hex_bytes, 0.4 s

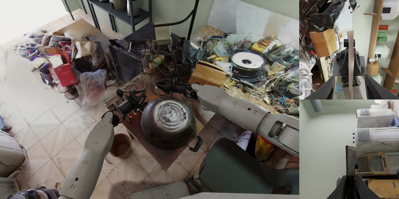R 29 633 490, -98 -5 21, -5 100 -2, 13. L -42 634 426, 73 1 68, 1 -100 1, 41. Base. Head -12 58. Camera 915, -2 85 53, 100 2 0

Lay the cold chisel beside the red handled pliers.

7FD7FD803800800800FFF7218459AC7D17FD7F688A800800800800800
